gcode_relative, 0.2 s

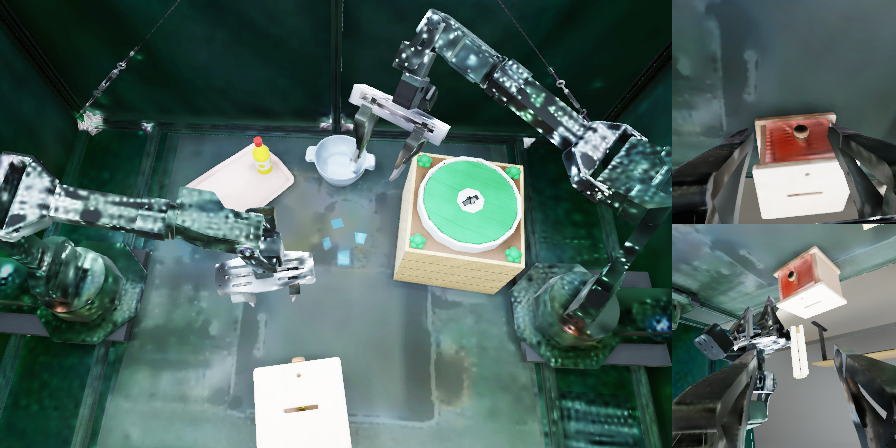R 147 -75 317, -57 31 -76, -49 -87 1, 59. L -31 85 163, -11 -4 -99, 18 -98 2, 59. Camera -232 -27 927, 41 2 -91, 5 -100 1

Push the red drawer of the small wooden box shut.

T1 G91 G1 X0.0 Y0.0 Z0.0 A0.0 B0.0 C0.0 S59.9
T2 G91 G1 X1.3 Y1.8 Z2.4 A0.0 B0.0 C0.0 S59.5
